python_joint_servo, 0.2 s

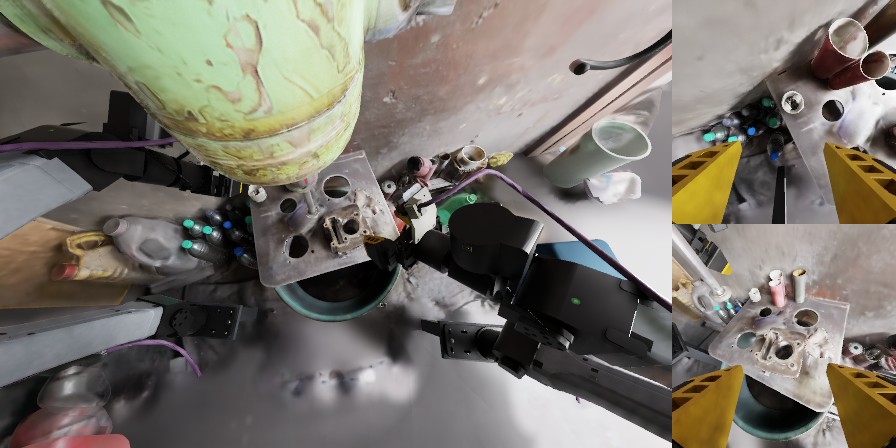R joints 54 62 40 -11 5 10, 214 -88 193, 56 63 -54, 70 -71 -10, 81. L joints -9 80 62 -46 0 -1, 325 311 154, 43 -7 -90, -13 -99 1, 81. Camera 69 -11 551, 37 5 -93, 7 -100 -3
right.servo_j([0.940, 1.089, 0.697, -0.189, 0.083, 0.176])
right.gripper.move(0.081)
left.servo_j([-0.153, 1.392, 1.081, -0.808, 0.002, -0.021])
left.gripper.move(0.081)

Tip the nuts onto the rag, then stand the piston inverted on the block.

right.servo_j([1.048, 0.928, 0.440, 0.362, 0.007, -0.018])
right.gripper.move(0.082)
left.servo_j([-0.196, 1.454, 1.020, -0.660, -0.024, -0.060])
left.gripper.move(0.080)
